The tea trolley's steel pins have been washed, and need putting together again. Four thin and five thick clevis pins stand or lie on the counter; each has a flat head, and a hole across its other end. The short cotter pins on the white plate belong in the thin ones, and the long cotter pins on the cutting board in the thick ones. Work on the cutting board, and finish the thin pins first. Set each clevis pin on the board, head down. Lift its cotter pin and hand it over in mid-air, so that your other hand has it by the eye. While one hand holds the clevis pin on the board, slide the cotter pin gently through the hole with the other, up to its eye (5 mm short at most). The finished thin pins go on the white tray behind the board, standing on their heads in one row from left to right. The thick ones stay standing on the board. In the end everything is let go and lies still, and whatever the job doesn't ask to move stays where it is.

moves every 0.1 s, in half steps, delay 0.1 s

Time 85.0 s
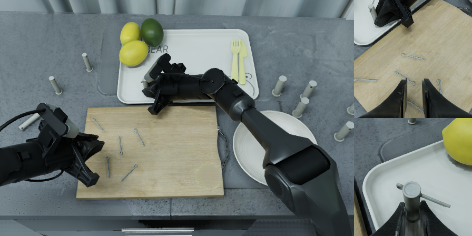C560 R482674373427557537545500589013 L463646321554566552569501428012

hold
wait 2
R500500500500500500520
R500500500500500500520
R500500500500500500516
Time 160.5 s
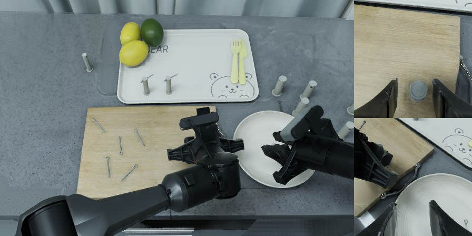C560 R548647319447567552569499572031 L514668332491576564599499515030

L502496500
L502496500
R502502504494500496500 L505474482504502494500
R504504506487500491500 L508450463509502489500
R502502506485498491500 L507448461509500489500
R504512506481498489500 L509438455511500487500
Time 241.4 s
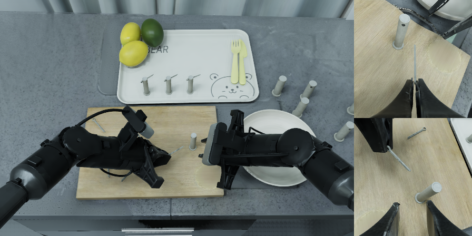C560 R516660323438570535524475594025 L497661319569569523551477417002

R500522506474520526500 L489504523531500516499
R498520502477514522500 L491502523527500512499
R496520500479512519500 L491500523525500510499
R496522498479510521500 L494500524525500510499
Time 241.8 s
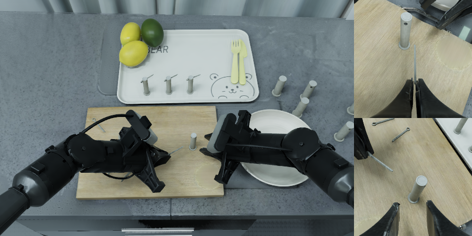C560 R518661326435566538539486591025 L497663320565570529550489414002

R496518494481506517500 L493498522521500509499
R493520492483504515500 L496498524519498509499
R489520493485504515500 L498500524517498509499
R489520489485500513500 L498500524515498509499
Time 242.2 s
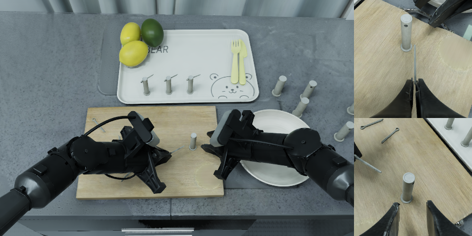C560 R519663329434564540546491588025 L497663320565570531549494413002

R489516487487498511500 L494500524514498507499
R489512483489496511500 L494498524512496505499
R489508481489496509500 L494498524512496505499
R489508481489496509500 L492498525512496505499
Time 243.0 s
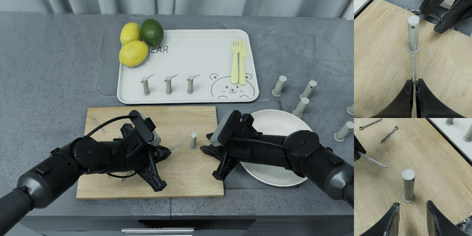C560 R518665328433563539548497588025 L497663323562570535550499413002

R496500494
hold
hold
hold
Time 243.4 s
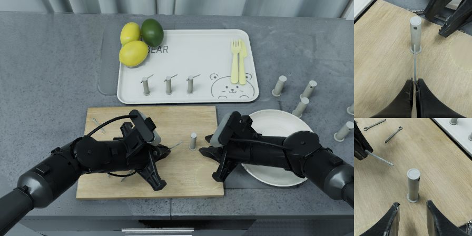C560 R517665327432563537547499588025 L497663323562570536550501413002

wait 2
R488506507 L504498504
R481512513 L506498506500502500499
R481512513 L508498503
R483506519 L508498503
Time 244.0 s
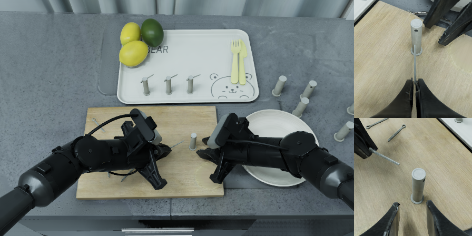C560 R516667327431563535546500589025 L497663324562569536549501413002

R485502521 L508498501
R485502521 L506498502498504500499
R487502519 L506500502
R487502517 L506500502
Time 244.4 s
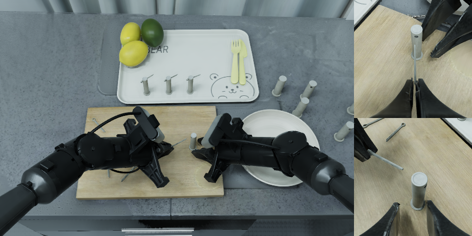C560 R513670329431563535546501589025 L499662325563569536548502412002

R489498515 L504500500
R489498515 L504500500498504500499
R491498515 L506500500
R493494513 L504500498
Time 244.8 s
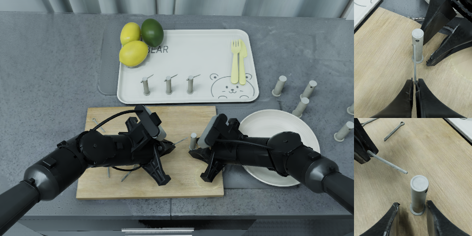C560 R512672329431563535546501589025 L499662326563569535548502412002

R495492512
R497488510 L502500494
R497488510 L502500494
R499488508 L500500496
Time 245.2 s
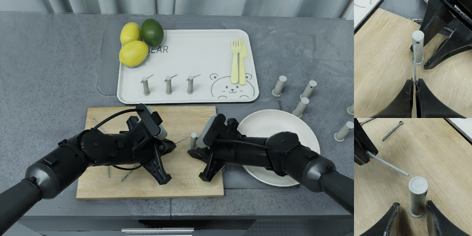C560 R511672330431564536546500589025 L500662326563569535547501412002

R499488508 L500500496
R498490506
R498492504
R500496502
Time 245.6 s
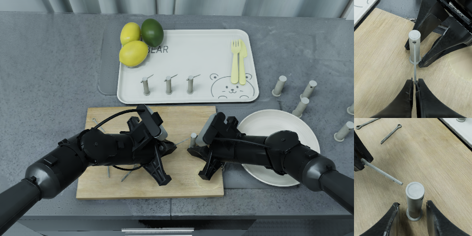C560 R511671331431563537547499588025 L500662325563570534546501411002

hold
hold
hold
R500498500500500500474
R500498500500500500474
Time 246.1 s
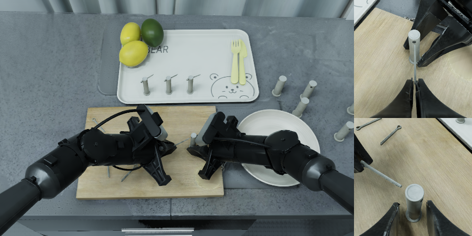C560 R511671331431563537547499589019 L500662325563570534546501411002

R500498500500500500487
R500498500500500500488
R500498500500500500488
hold
R500502500
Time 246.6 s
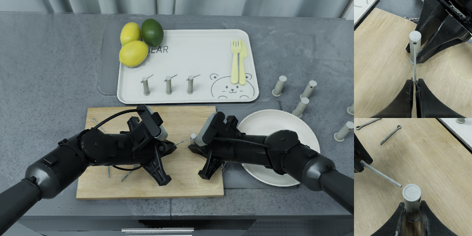C560 R511671331432563537546498589012 L500662325563570534546501411002

R500504500
R500504500
R500504500
R500504500
R500504500
R500504500
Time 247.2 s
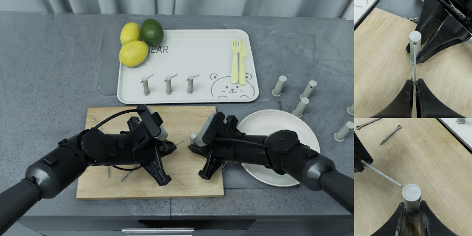C560 R511671331432563537546498589012 L500662325563570534546501411002

R500504500
R500506498
R500506498
R502506498
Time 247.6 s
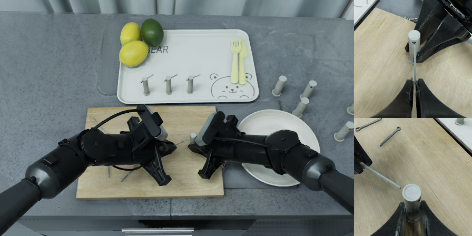C560 R511671331431562537546498589012 L500662325563570534546501411002

R502506496
R500504496
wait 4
L502500502
L504500504
L506500506
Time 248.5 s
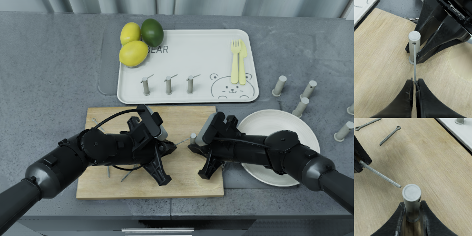C560 R511671331431562537547498588013 L500662325563570534546501411002

L506502506
L504504504
L504502502
L504502500
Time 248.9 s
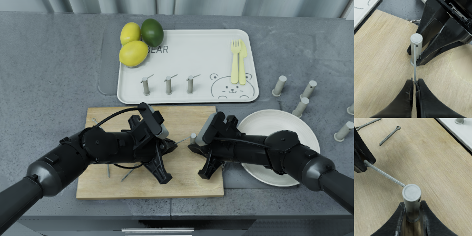C560 R511671331431562537547498588013 L500662326563570534546502411002

hold
hold
hold
hold
hold
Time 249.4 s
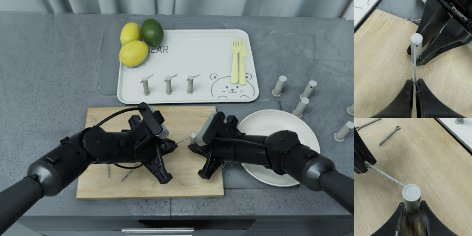C560 R511671331431562537547498588013 L500662326563570534546501411002

L502500498
hold
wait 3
L502500500
L502500502
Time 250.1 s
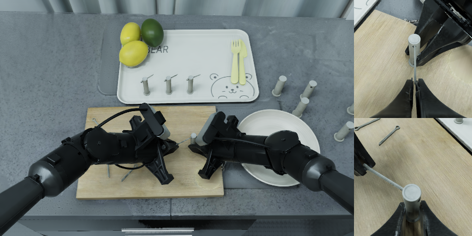C560 R511671331432563538547498588013 L501662326563570534546501411002

hold
hold
hold
hold
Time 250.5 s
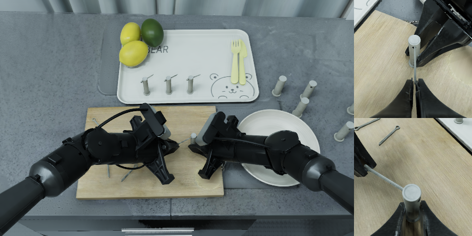C560 R511671331432563538547498588013 L501662326563570534546501411002

L504500504
L508500505
L508500505
L511500507
L513500507
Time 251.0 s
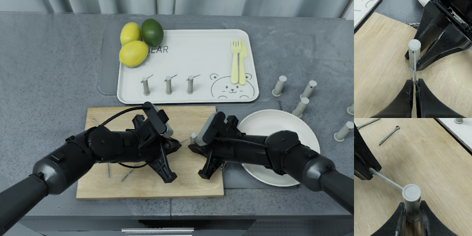C560 R511671331432563538547498588013 L503662327563570534546500411002

L511500507
L511500507
L511498507
L509498507
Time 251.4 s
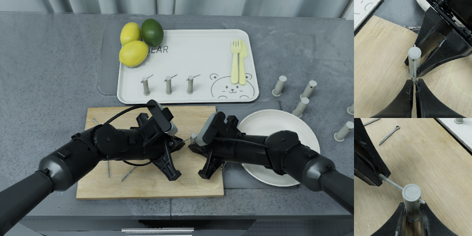C560 R511671331432563538547498588013 L505663328563570533546500411002

L511500507
L511500509
L509500507
L506500506
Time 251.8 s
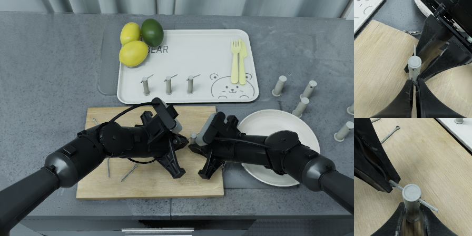C560 R511671331432563538547498588013 L507663329564570533546500411002

L506498506
L506500506
L506500506
L504500504
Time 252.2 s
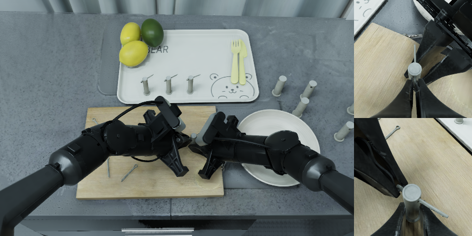C560 R511671331432563538547498588013 L508663329563570533546500411002

L502500504
hold
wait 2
L500500502502500502514
L500500502502500502511
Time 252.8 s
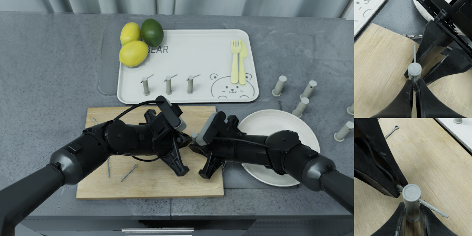C560 R511671331432563538547498588013 L508663330563570533546500411003

L500498502500500500507
L498494502
L498494502
L496496502
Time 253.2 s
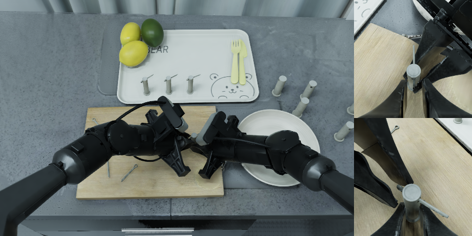C560 R511671331432563538547498588013 L509663330563570533546501411012

L479490491
L463484480
R507476518 L442476476500498500500
R512452533 L430470477500496500500
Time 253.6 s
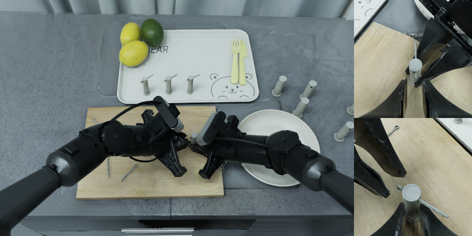C560 R511671331432563537547498588013 L506661329563570534547501412012

R510452533 L447480483
R518448555502504504490 L441482488498496500500
R523448573504506506490 L431484491498492500500
R523452575504508506490 L433484492496492500500
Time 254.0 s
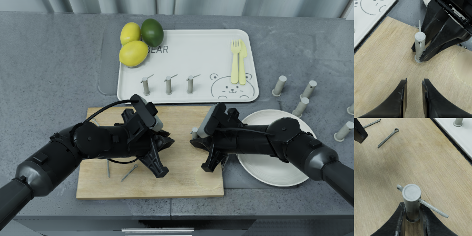C560 R512668334431565533543500590013 L496656327563569537550501413012

R527454582506508506490 L431484489496490500500
R530456588506508504490 L425486487496488500500
R527458578506508504490 L437494486496490500500
R530460584508510505490 L441496486496490500500
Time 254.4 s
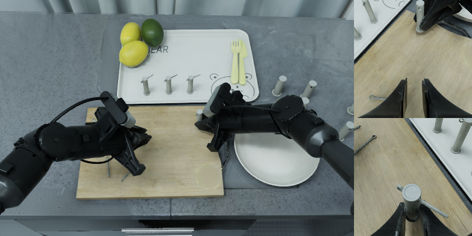C560 R516666345431565532543500590013 L485651327560567542556501417012

R532462590508510505490 L443498484496490500500
R527462580508510505490 L455502485496494498500
R532464584508510505490 L459504485496494498500
R532466588510510505490 L461506485496494498500
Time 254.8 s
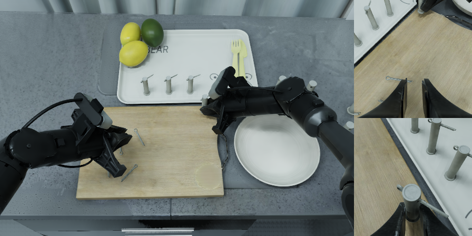C560 R519667355432566532543501590013 L476648326558567547561502421012

R527464576511510507490 L471506486494494498500
R527466572511510507490 L475506486494494496500
R524466567511510507490 L477508485494494496500
R522462559513510507490 L481512487494496498500
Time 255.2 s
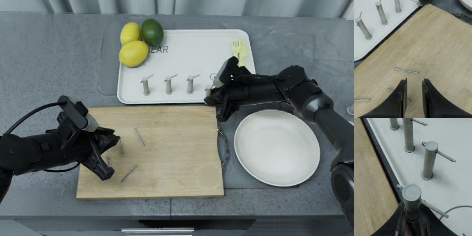C560 R522671364431566531543502590013 L470646324556566550565503424012

R522462553512510505490 L485512489494496496500
R519464549512510505490 L487512489492498497500
R517464547512510505490 L487512491492498497500
R515460541513510507490 L489512491492498497500
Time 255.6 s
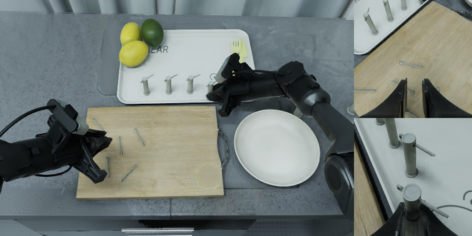C560 R524674368432566531543502590013 L467645323555566552567504426012

R514456537513510507490 L491514491494498496500
R514462535513510507490 L493514490494498496500
R514462533513510507490 L497516492492498497500
R514466531512510505490 L498514494492498495500
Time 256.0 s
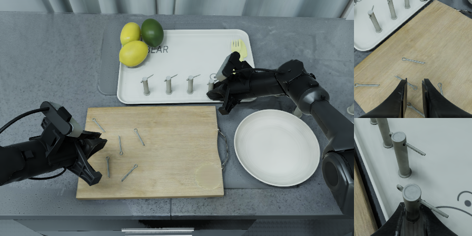C560 R524674370431565531543502590013 L465645322554565554568505427012

R514472529510510505490 L494514494492498495500
R514472529510510505490 L496516494492498497500
R514472529510512505490 L500516494492500497500
R516472527510512503490 L504516496492502497500
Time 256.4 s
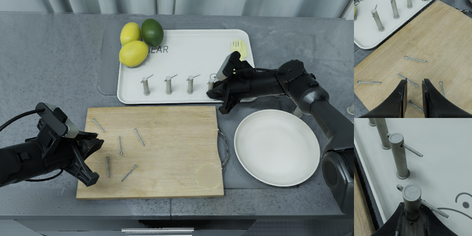C560 R524675371430564532543502590013 L463644321553565555569505428012

R516472527510512503490 L504518496492502497500
R516472525510512503490 L504518498492500497500
R516472525510512503490 L504518498492500497500
R513474521508510503490 L504514498492500497500
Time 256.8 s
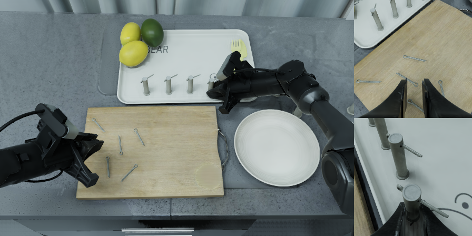C560 R524675372430564533543501590013 L463645321553565554569504428012

R509474515506508504490 L504512500494500496500
R503476510504504502490 L502508502
R496478502 L500506502
R496480500
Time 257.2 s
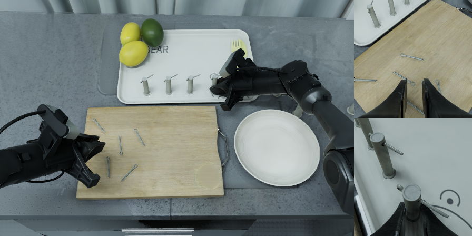C560 R527674374432563537547499588013 L464646321554566552569501428012

R496482500
R496484500
R496488500
R496494500
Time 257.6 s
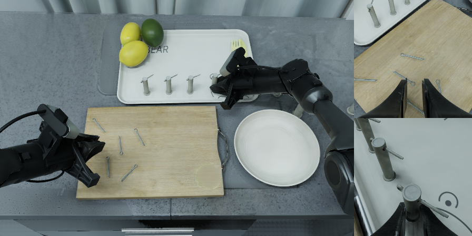C560 R527673374432563538547499588013 L464647321554566552569501428012

R496498500
hold
hold
hold
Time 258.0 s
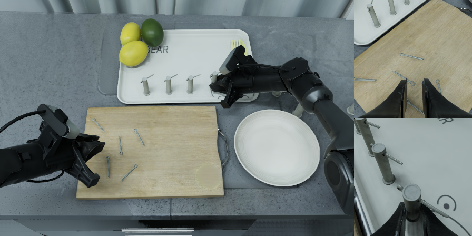C560 R526672375432562538548498588013 L464647321554566552569501428012

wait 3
R500506498
R500510498
R500514498
R500518498
R500522498
R500526498
R502524500
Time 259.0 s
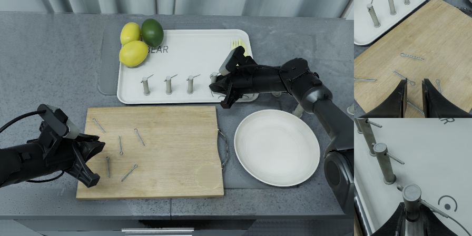C560 R526672374432562538547498588013 L464647321554566552569501428012

R502522500
R502518500
R502518502
R502516502
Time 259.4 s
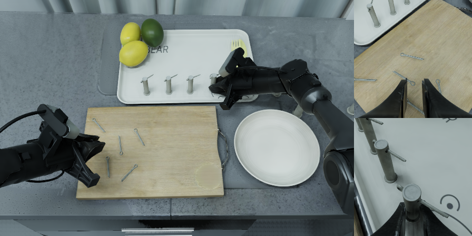C560 R526673374431562537546498589013 L464647321554566552569501428012

R502516502
R502514500
R502510500
R500504500
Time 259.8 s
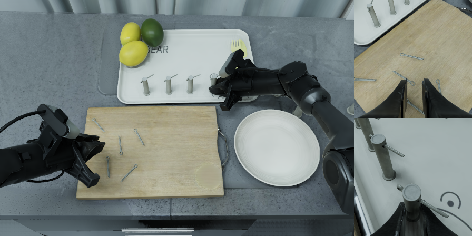C560 R526674374432562538547498588013 L464647321554566552569501428012

hold
hold
R500502500500500500520
R500502500500500500520
R500502500500500500516
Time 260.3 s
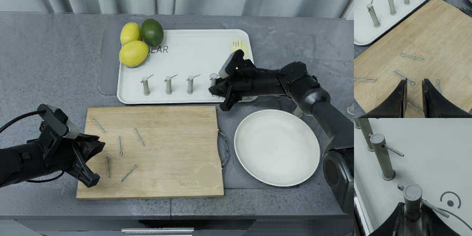C560 R526674374432562538547498588022 L464647321554566552569501428012

hold
hold
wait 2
R525488486
R548476473
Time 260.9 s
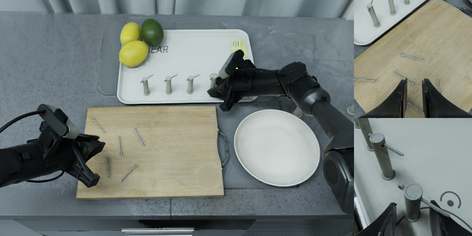C560 R526675374432563538547498588031 L464647321554566552569501428012

R550472473
R558458470
R562454464
R550462467
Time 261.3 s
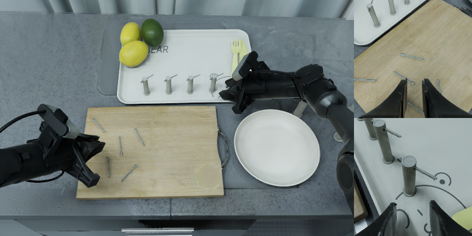C560 R534672371433563539549498587031 L464647321554566552569501428012

R556462466
R562464462498498500500
R556468464
R566474468494508496500
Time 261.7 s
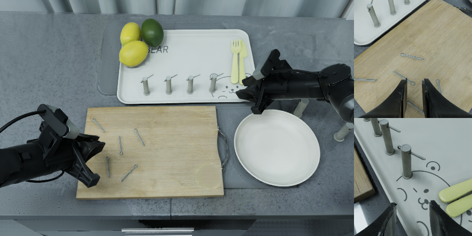C560 R544665367432562540550498587031 L464647321554566552569501428012

R572480469492518497500
R582482469488524495500
R563488478490520497500
R565492478490522497500
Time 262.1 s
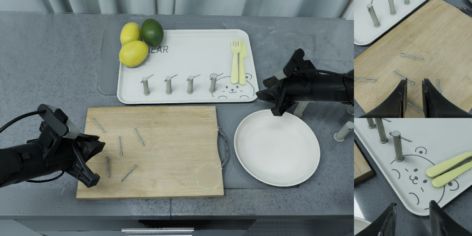C560 R555661362438564544557498582031 L464647321554566552569501428012

R570496473488526497500
R580496471488532495500
R588496468490536495500
R590498466490538495500
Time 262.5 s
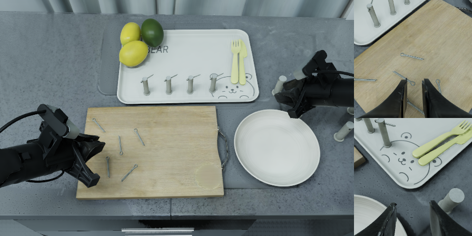C560 R565658358445568549567500574031 L464647321554566552569501428012

R584500468490536495500
R584504466490536495500
R586506462490538495500
R580508465490536495500
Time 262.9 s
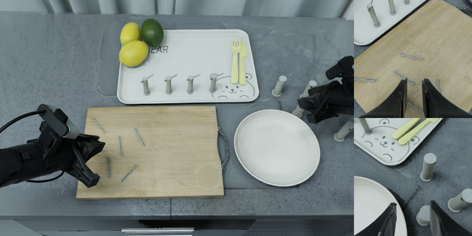C560 R577656352456571555579501561031 L464647321554566552569501428012

R580510461490538495500
R583512456492540495500
R574512463492534497500
R570514467494534496500
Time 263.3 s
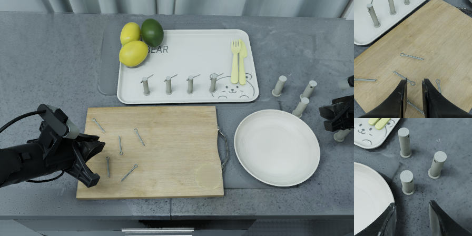C560 R588655345469574560589501545031 L464647321554566552569501428012

R562516470494530496500
R554518474494526496500
R551518479494524494500
R547518481494522494500
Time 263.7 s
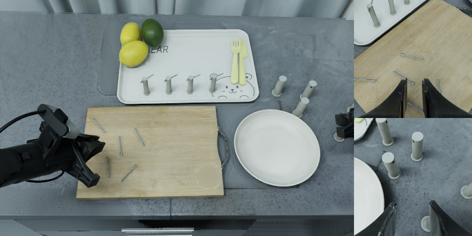C560 R595655339477575562594501533031 L464647321554566552569501428012

R545518483494520496500
R535518490496516496500
R532518494496514496500
R532520494496514496500
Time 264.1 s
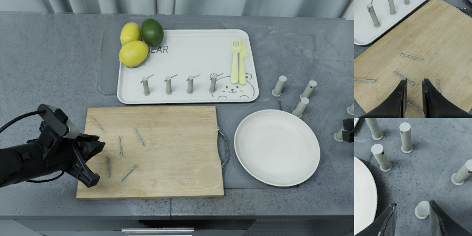C560 R598655336483576563597501526031 L464647321554566552569501428012

R536520492496514496500
R534518494496512496500
R534520496496512496500
R534524496496512496500
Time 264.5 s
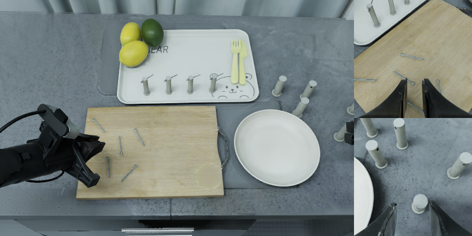C560 R600656335485576563597500522031 L464647321554566552569501428012

R530524498496512496500
R526520500496510496500
R524516502496508496500
R522516503496506496500
